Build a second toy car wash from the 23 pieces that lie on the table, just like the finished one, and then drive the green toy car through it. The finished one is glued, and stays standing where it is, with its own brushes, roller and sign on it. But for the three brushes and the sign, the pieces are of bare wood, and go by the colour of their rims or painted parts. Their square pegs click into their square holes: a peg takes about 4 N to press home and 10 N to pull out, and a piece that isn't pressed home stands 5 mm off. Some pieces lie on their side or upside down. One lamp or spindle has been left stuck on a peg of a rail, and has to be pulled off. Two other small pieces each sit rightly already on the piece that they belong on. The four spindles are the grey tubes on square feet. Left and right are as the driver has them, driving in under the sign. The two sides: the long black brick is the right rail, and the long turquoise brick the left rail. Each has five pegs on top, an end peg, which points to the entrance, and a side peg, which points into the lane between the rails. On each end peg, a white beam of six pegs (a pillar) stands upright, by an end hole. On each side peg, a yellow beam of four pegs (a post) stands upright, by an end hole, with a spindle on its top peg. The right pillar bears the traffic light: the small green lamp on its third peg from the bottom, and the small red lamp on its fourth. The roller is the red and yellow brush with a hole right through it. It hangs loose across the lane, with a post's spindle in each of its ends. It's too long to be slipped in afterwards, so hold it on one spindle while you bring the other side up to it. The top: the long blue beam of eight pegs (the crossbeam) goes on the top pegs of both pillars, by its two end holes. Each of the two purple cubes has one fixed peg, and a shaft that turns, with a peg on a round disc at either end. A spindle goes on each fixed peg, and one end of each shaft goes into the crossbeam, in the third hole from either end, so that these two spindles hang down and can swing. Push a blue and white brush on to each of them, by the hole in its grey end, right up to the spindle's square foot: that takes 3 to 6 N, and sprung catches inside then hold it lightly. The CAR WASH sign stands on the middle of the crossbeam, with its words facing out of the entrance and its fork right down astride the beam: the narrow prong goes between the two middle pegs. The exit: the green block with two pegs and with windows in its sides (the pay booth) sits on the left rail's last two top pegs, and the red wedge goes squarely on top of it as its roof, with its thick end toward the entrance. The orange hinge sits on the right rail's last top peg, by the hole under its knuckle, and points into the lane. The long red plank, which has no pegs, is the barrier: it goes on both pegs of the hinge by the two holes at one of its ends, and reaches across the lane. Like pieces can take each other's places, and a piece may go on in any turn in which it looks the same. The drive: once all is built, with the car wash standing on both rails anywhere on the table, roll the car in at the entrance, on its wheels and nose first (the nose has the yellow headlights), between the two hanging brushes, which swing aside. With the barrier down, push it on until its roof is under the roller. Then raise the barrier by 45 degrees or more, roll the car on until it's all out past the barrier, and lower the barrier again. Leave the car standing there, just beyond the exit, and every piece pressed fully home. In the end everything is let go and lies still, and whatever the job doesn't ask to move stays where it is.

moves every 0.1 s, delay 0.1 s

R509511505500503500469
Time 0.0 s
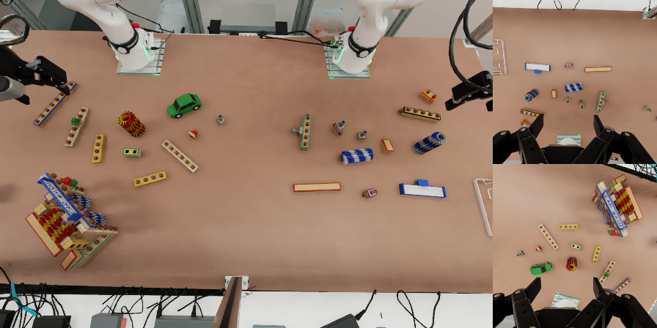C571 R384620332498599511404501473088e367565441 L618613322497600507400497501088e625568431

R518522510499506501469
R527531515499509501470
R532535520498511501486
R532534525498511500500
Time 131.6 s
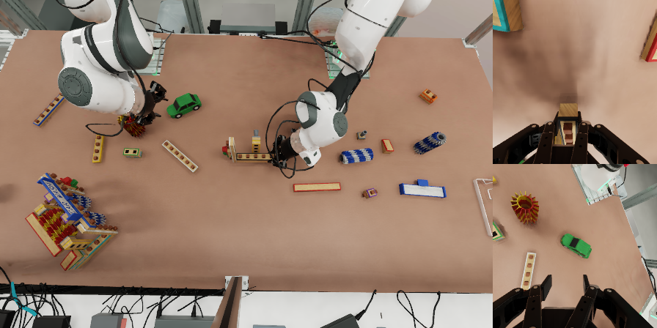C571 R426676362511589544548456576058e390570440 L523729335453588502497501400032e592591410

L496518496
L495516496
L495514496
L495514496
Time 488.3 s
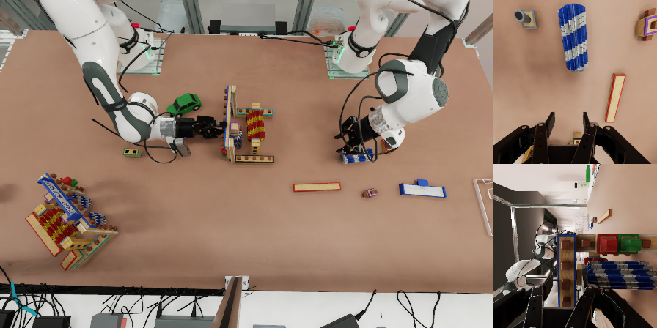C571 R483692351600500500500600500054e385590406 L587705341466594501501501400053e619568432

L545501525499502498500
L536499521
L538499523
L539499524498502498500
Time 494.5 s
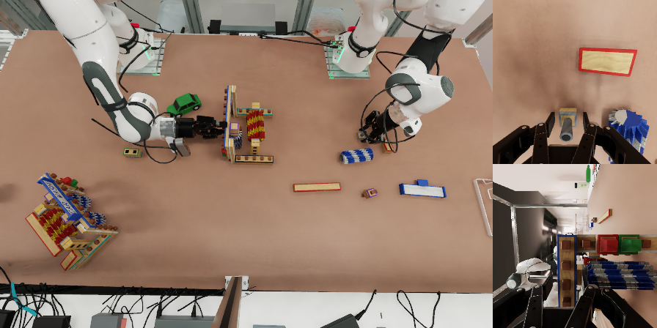C571 R483692351600500500500600500054e385590406 L627734364475597500499500400053e624572422

L499498501
L498498501
L498498501
L499498501
L499498501
L499498500
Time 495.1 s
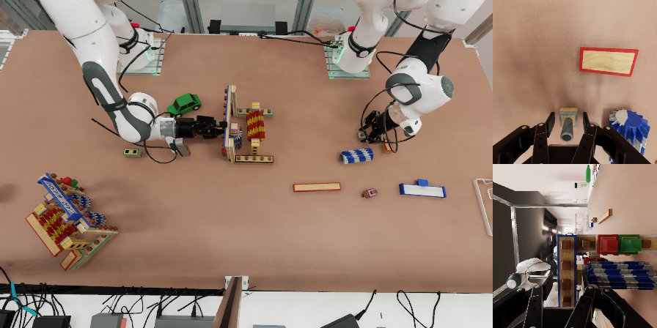C571 R483692351600500500500600500054e385590406 L626734364475597501499500400053e624572422

L500498500
L500498500
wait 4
L500498501500499500460
L500499501500499500460
L500500501500499500460
L500500502500499500463
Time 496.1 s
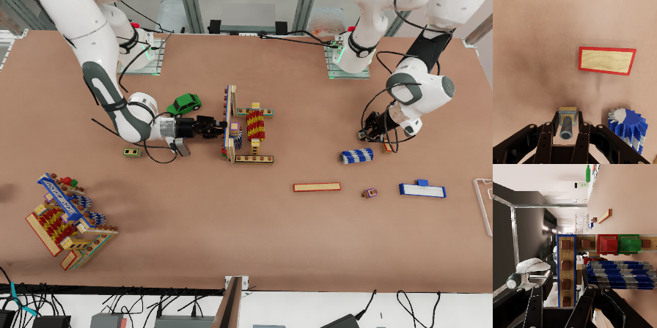C571 R483692351600500500500600500054e385590406 L626734363474597500499500400030e624572422

L500500502500499500469
L500500502500499500469
L500500502500499500469
L500500502
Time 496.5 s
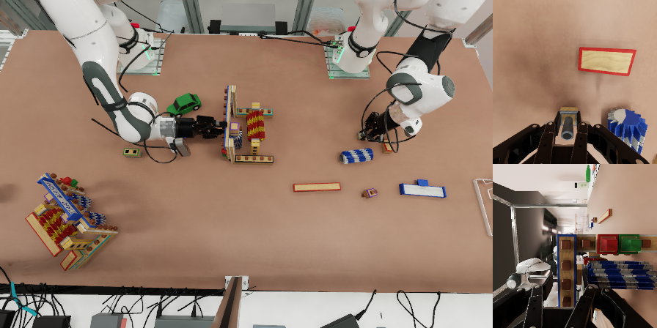C571 R483692351600500500500600500054e385590406 L626734363474597500500500400030e625572423

hold
hold
hold
L500485501
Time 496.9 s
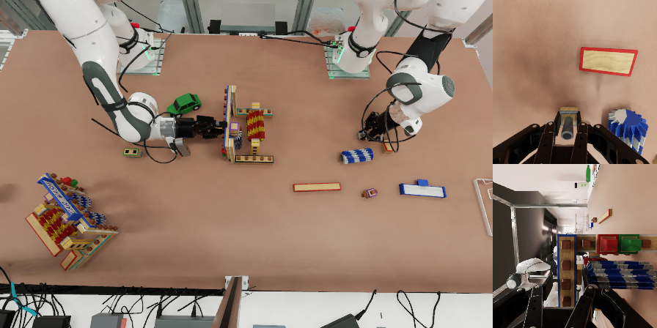C571 R483692351600500500500600500054e385590406 L626734364474597500500500400030e625572424

L500470499
L500457484500497500490
L500449470501495500490
L499455460501494499490
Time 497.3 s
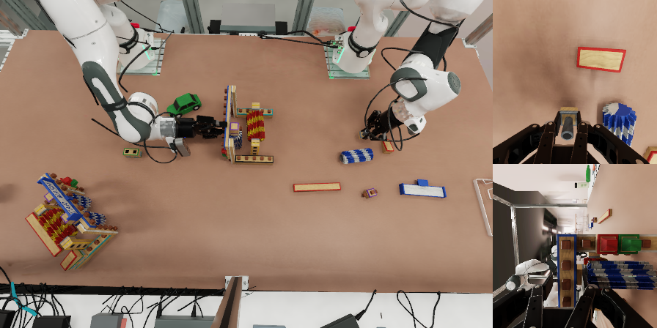C571 R483692351600500500500600500054e385590406 L626725361473596499503499400030e626569429

L500464454501495498490
L501476453501495498490
L502487451502496497490
L503494449503496497490
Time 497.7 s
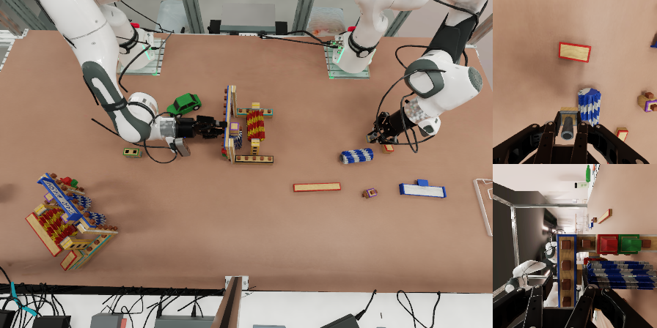C571 R483692351600500500500600500054e385590406 L624713349471596495509497400030e627567434

L505499448504496496490
L506506445504495496490
L506512443504495496490
L506516444504496496490
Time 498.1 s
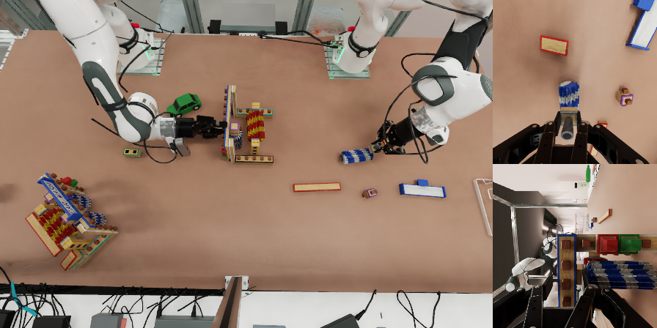C571 R483692351600500500500600500054e385590406 L624709336471595492515497401030e626569429

L505517443505496496490
L504517442504495496490
L504517442504495496490
L503517441504495496490
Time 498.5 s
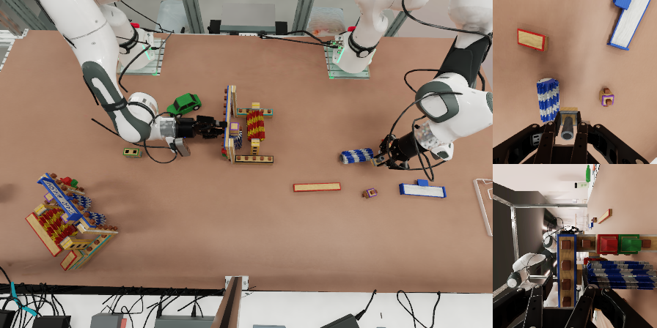C571 R483692351600500500500600500054e385590406 L624710322472596492520498402030e625574419

L502517444504496496490
L503517449504496496490
L503517460503497496490
L504519467503498496490
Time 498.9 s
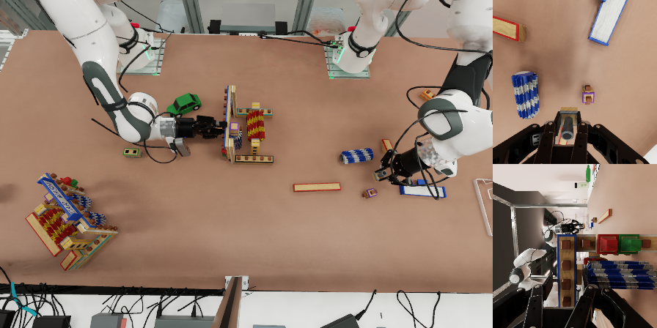C571 R483692351600500500500600500054e385590406 L623711309472596491525498403030e624579411

L504520472503498496490
L504519474504498496490
L504518476504498496490
L504517481503499497490
